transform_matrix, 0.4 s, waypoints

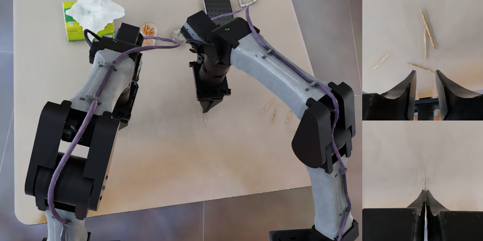R 343 -33 35, -2 -3 -100, 6 -100 3, 1. L 293 197 39, -2 1 -100, -28 -96 -1, 29. Camera 0 203 859, 34 -19 -92, -7 -98 18
right matrix: 0.998 0.057 -0.017 0.343 0.056 -0.998 -0.027 -0.033 -0.018 0.026 -0.999 0.035; gripper: 0.001
left matrix: 0.960 -0.280 -0.016 0.293 -0.280 -0.960 0.012 0.197 -0.019 -0.007 -1.000 0.039; gripper: 0.029

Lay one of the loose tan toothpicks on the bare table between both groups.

right matrix: 1.000 -0.007 -0.004 0.344 -0.007 -1.000 -0.002 -0.020 -0.004 0.002 -1.000 0.035; gripper: 0.000
left matrix: 0.960 -0.280 -0.013 0.293 -0.280 -0.960 0.009 0.196 -0.015 -0.005 -1.000 0.032; gripper: 0.028
